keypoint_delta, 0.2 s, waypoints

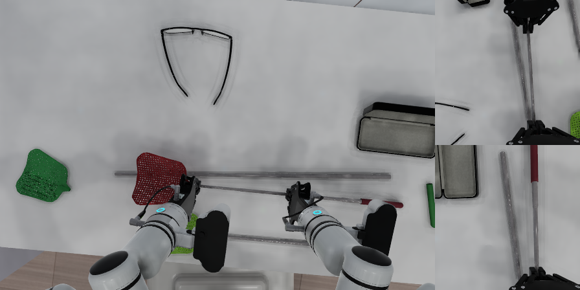R 130 811 -143, -11 98 16, -14 14 -98, 6. L -63 778 -122, 20 96 21, -13 24 -96, 8. Camera 860, -2 100 -5, 100 2 0

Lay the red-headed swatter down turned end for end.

R474496503498501497499499506 L500500500501498508499502492
